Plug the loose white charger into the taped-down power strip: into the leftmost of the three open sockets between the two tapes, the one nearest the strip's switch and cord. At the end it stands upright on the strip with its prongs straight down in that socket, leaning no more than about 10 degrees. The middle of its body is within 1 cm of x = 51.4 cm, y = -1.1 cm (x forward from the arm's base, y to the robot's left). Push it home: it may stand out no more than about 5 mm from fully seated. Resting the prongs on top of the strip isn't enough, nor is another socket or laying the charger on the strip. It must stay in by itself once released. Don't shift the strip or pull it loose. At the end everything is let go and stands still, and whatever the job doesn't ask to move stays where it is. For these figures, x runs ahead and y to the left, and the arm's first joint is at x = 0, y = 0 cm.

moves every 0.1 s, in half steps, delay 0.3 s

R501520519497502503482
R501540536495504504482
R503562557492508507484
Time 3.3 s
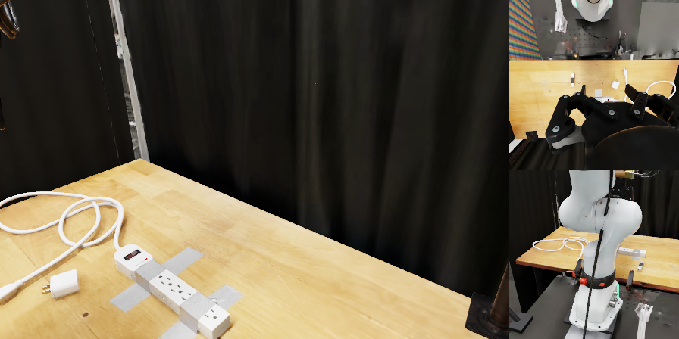C526 R424534328488598486424500565090e362435246

R505576571490512508495
R506580579489514511500
R507558566490510508500
R508558568491510510500
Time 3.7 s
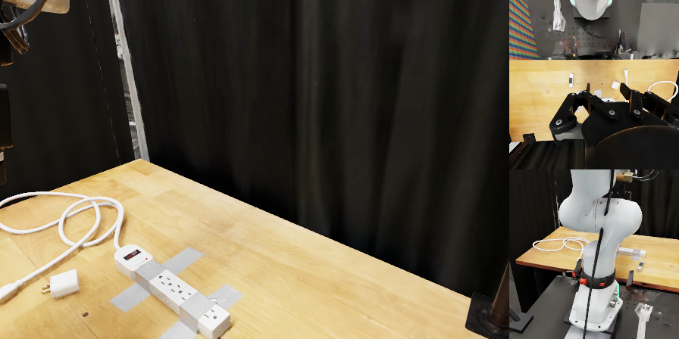C526 R424541332486598484425500566072e366434252

R507560571491512510500
R505566578489514511500
R506552562493512509500
R504558565491512510500
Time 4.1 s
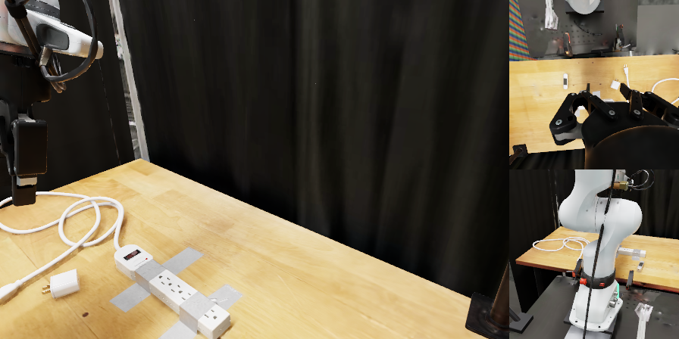C526 R424549338482596480427501568072e374433263

R503564568491514510500
R502572575490516513500
R501556562493512509500
R502562564492514512500
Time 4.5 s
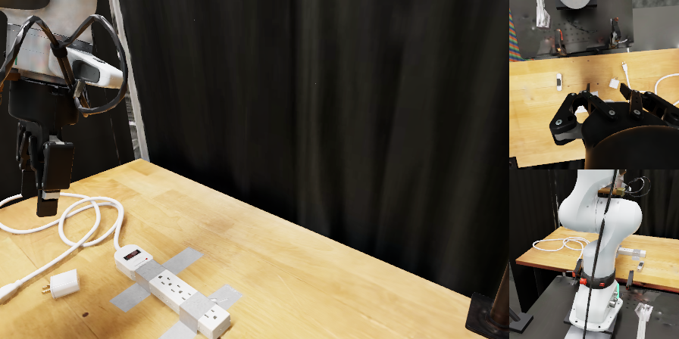C526 R424558345477594477430500571072e382434275

R500568565490516513500
R498574570489518515500
R499558556489514511500
R496564555488514513500
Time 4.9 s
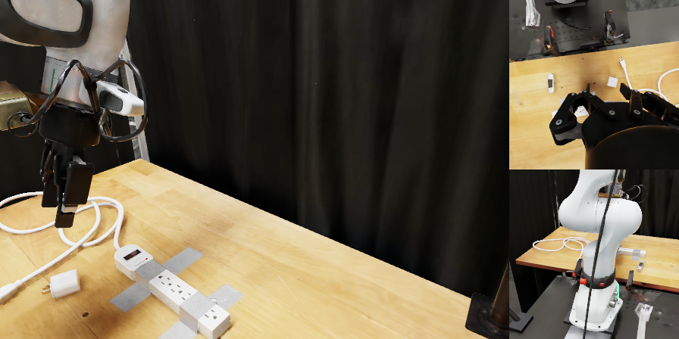C526 R424567352471592474433500575072e390438286

R492568555487518516500
R488570556487520520500
R486574551484520524500
R486572545484520524500
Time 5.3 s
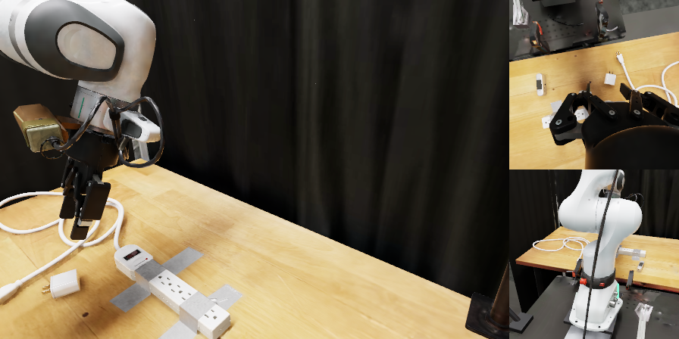C526 R424577358464589472438500578072e397444297

R485562538485520521500
R489550532488518520500
R493532526491514516500
R493520520494512511500
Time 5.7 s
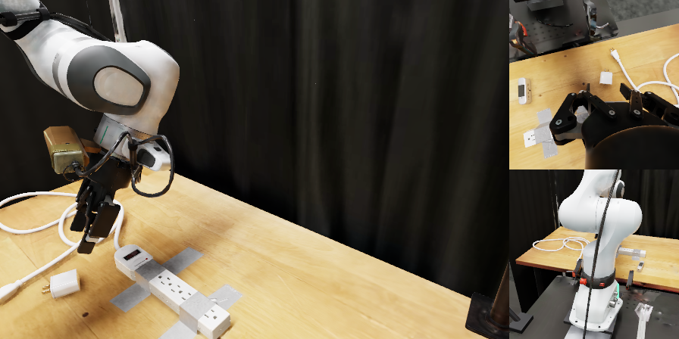C526 R421590364453583469445500584072e404454307

R491514516495510509500
R490510513495508509500
R487508512497508508500
R488508509497508508500
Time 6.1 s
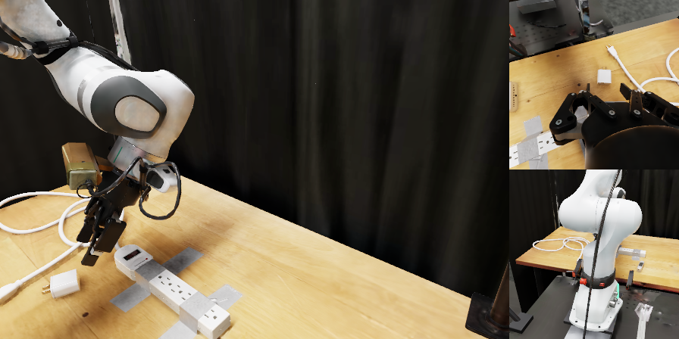C526 R420595366448580469448500586072e408460312

R488510509497508508500
R490510508498508505500
R494506511498506505500
R496500512500506504500
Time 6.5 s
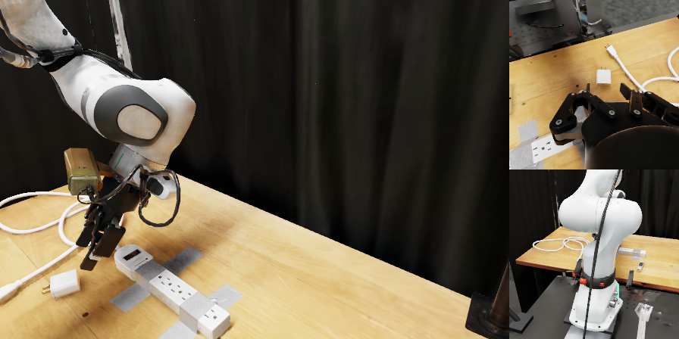C526 R419598366446578468449500586072e409462314

R497496514500506504500
R499494513499506503500
R498494512499506503500
R498494512499506503500
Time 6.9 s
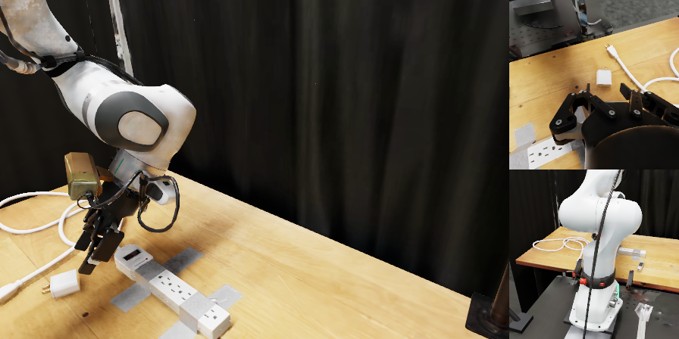C526 R418599365446577468449500586072e410463314

R497496508500506504500
R498496505
hold
hold
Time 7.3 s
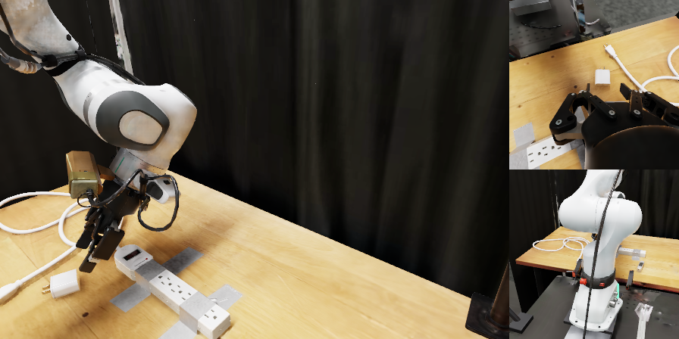C526 R418599367445577469451500587072e410463314

hold
hold
hold
hold
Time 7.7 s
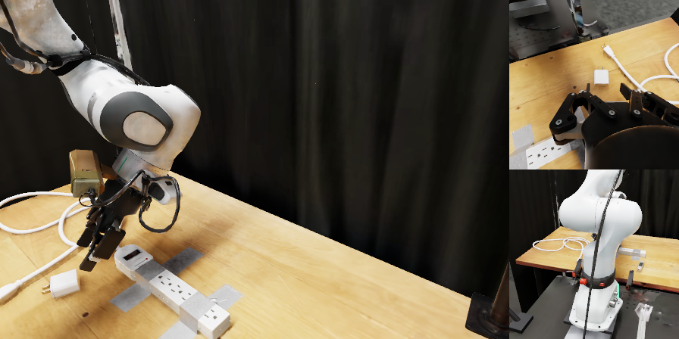C526 R418599367443576470452500588072e411463314

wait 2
R487518488
R475532482
R473534481
R471540481
R474538483
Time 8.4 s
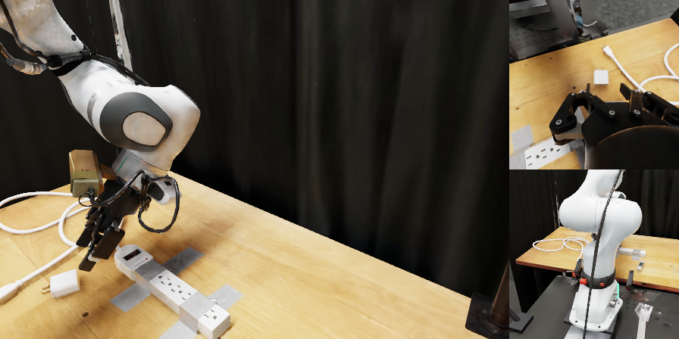C526 R417599367443576469452500588072e411464314

R477536486
R480532487504500494500
R483528490504500494500
R486524491
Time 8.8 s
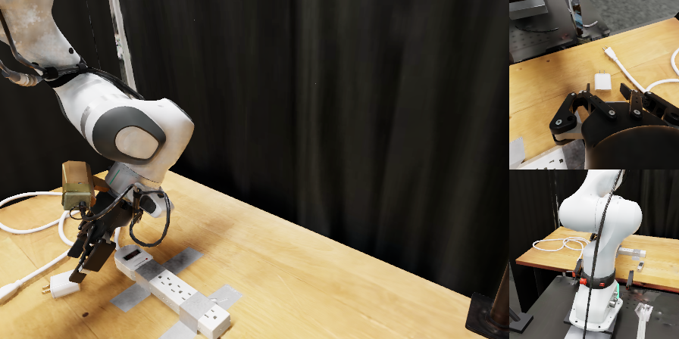C526 R413604364442575468453500588072e411465315

R487522490
R487522490
R489524489
R493520492
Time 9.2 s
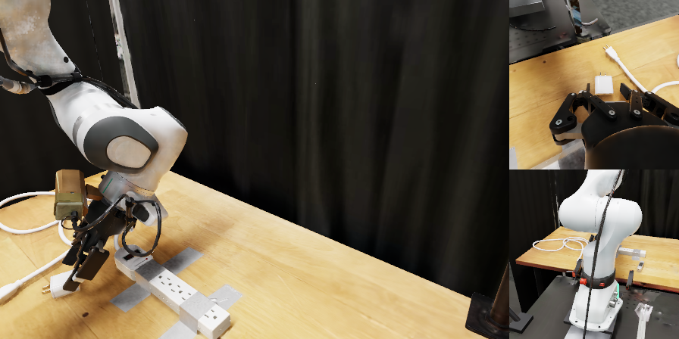C526 R411607363442575469453501588072e411465316

R495516493
R497512497
R499510496
R499508498
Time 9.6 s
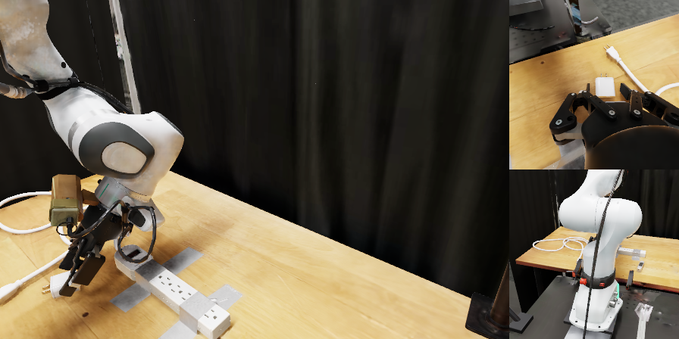C526 R409609362442575469453501588072e411465316

R499508498
R499506496
R499502496
R500498496
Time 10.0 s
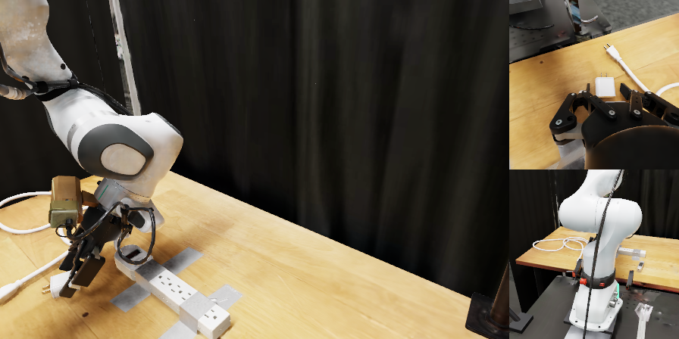C526 R409609362443576469453501588072e411466316

R501496497
R503494497
R504492499
R504494499
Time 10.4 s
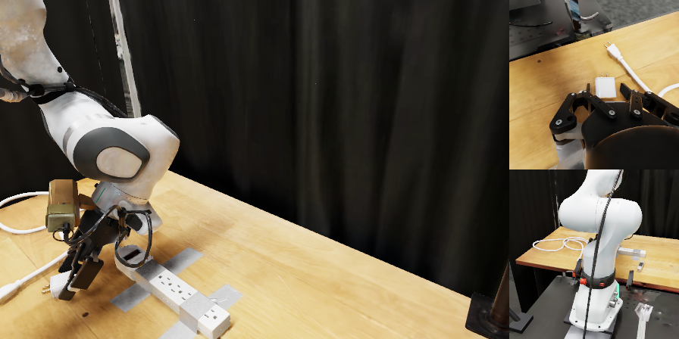C526 R408611362444577469453501588072e410465316

R503494497
hold
hold
hold
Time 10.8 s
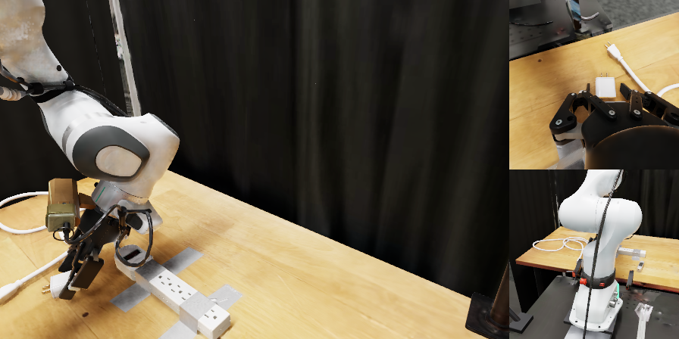C526 R409610362444577470453500588072e410465316

hold
hold
hold
R499502503499500503460
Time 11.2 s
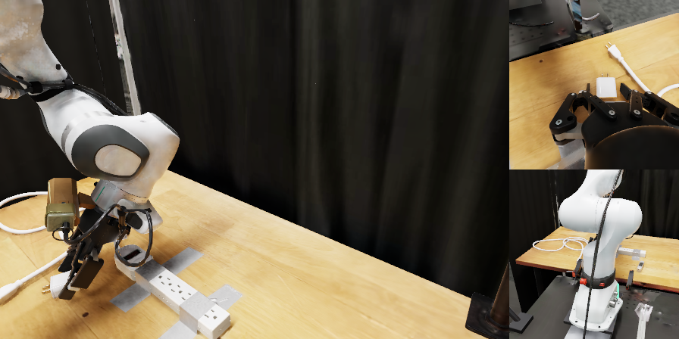C526 R409610361444577470453500588072e410465316

R499502503499500503460
R499502503498500501460
R500502500498500501460
R500502500498500501460
R500502500498500501460
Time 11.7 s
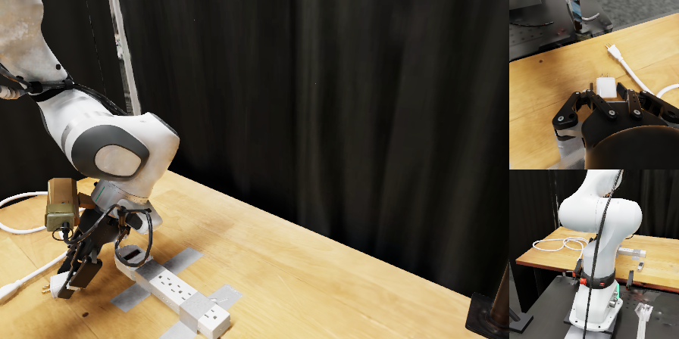C526 R409610362444577470453500588050e410465316

R500502500498500501460
R501502502498500501460
hold
R501502504
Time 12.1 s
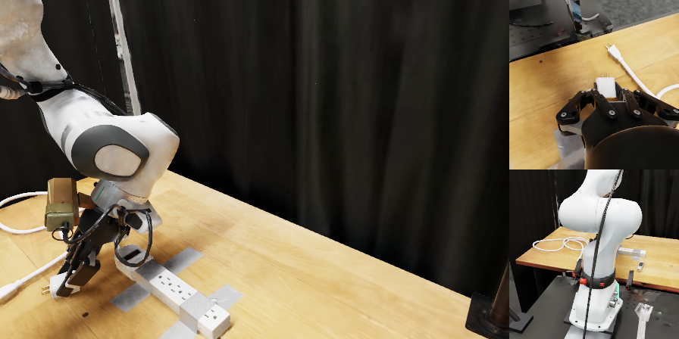C526 R409610361444577470453500588043e410465316

R501502504
hold
hold
hold
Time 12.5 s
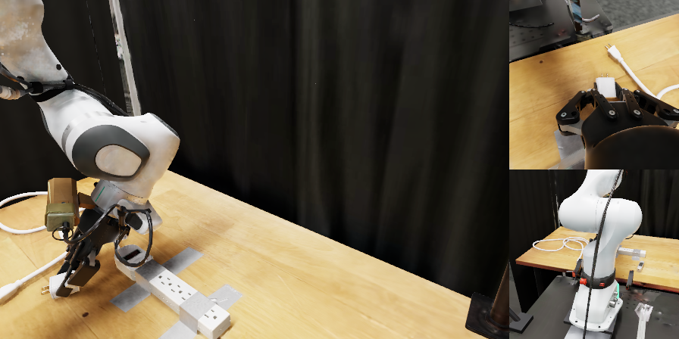C526 R409610361443576469453500588043e410465316

hold
hold
R506484500502504495490
R511466500505506491490
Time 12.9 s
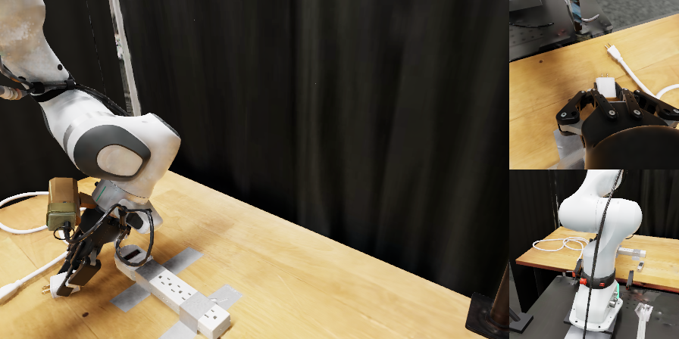C526 R409610362443576469453500588043e410465316

R520452501511516478490
R525438499515524468490
R525430492519532460490
R524428484517534457490
R528430478516534455490
R531436475516534453490
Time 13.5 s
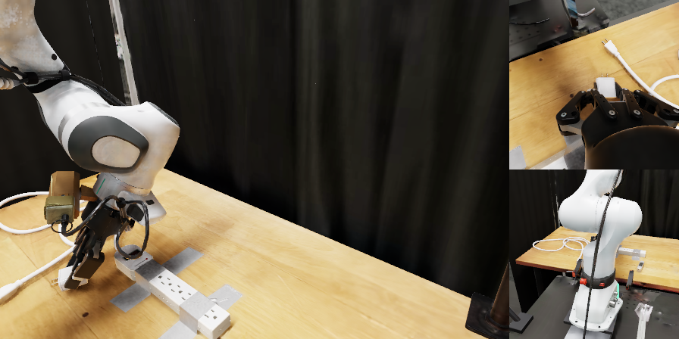C526 R414606364449583478460500592043e407459312

R535442475514536454490
R537448474513536452490
R543454474509534451490
R548458474506532450490
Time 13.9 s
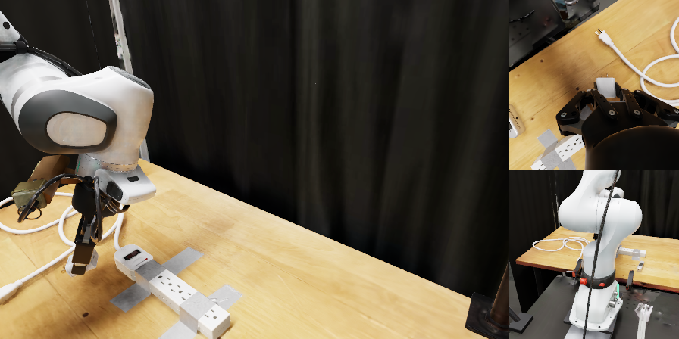C526 R419599365464593489475501597043e400450305

R549460476506532450490
R549464478505532453490
R550468480505532453490
R551470482503532454490
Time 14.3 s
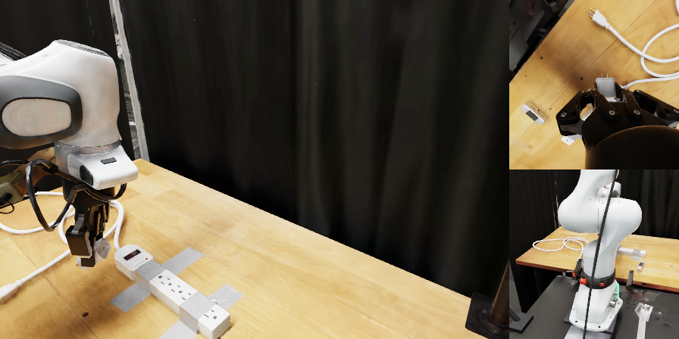C526 R427594364485599497492502600043e393444298

R550474484501532454490
R547478488502532456490
R544484491500530457490
R543488496498530458490
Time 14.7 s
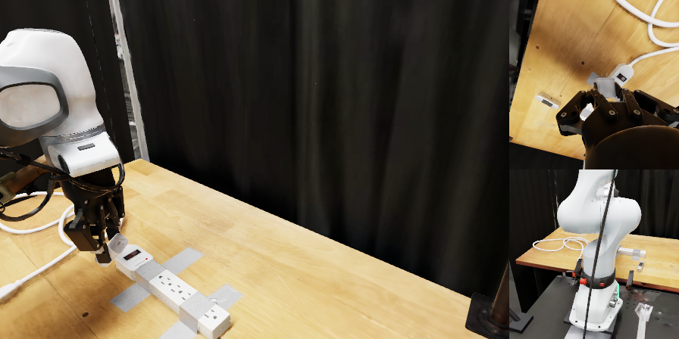C526 R437591362510599495510504599043e390442296

R542494498494530459490
R547500499490530459490
R548506502486530458490
R548510502483530457490
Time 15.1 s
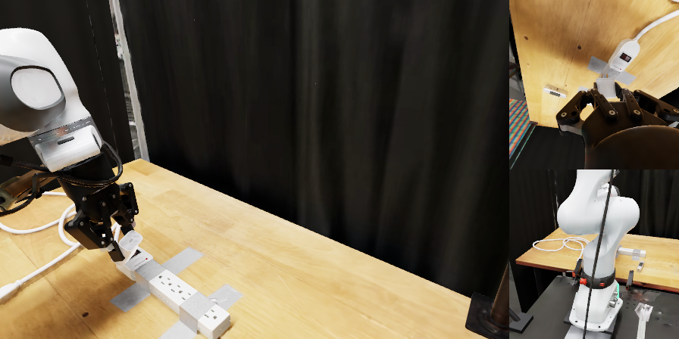C526 R445588360533594489529501596043e386442298

R545514504481530458490
R543518504479528459490
R531516507486518469490
R528518506484518472490
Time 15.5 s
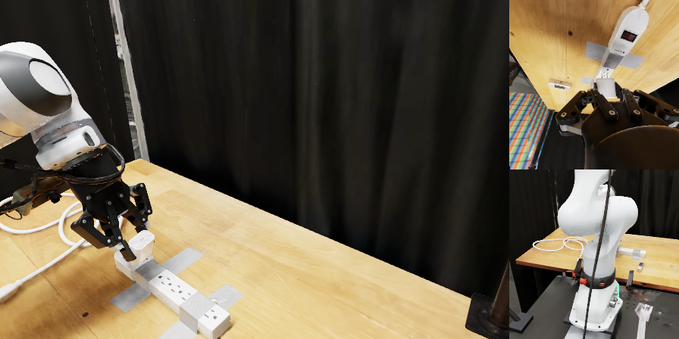C526 R451588359546586477544501590043e383445304

R525516503483518474490
R522514500484518476490
R514520503487514484490
R507524501491510488490
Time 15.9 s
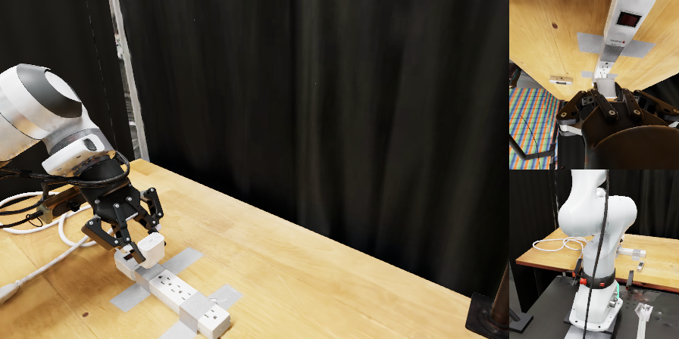C526 R456589359556574463555500584043e379452314

R504526500493508492490
R504524499493508494490
R499520498495506498490
R496514500
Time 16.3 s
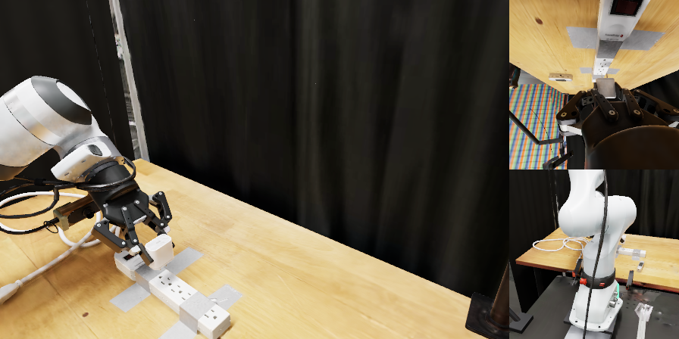C526 R459591359560566455561499580043e377458321

R491510499
R490508497
R488506496
R488506496
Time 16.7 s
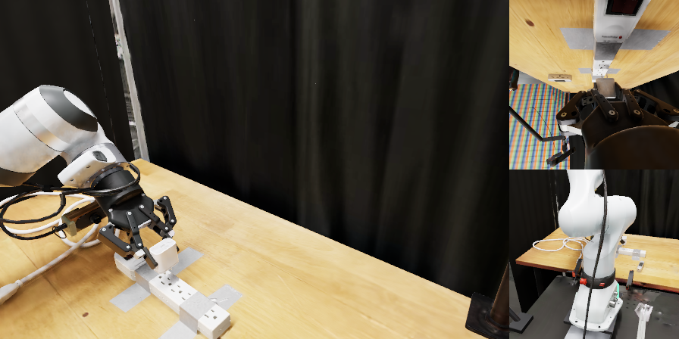C526 R460593359561563452562499578043e377461324

R488506496
R490506496
R494504496
R499502496
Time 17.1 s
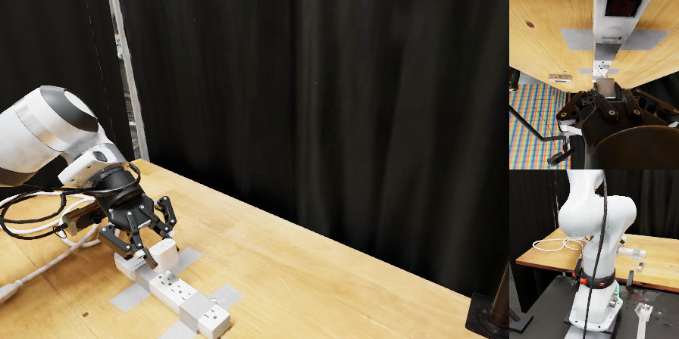C526 R460593359561563452563499578043e377462324

R500502496
R500502496
R500502496
hold
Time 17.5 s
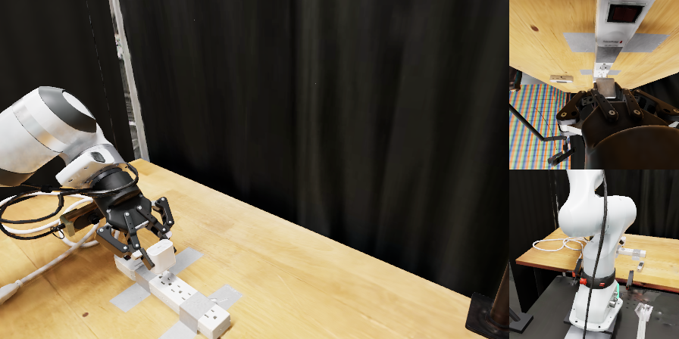C526 R459594359560563451563500578043e377462324

hold
hold
hold
hold
R499502503
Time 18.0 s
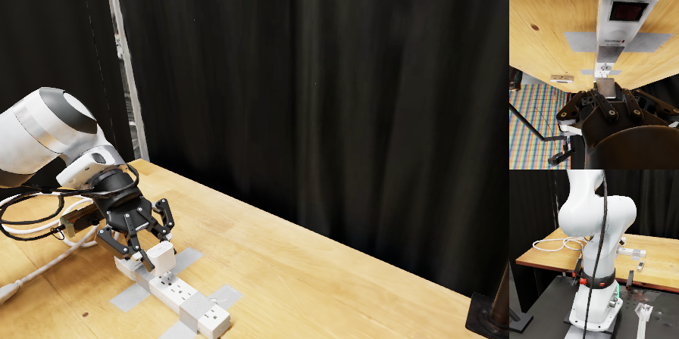C526 R459594359560563451563500577043e377462324

R501506502
R501508504
R501512504
R501514504
R501518504
R503518503
R504518505
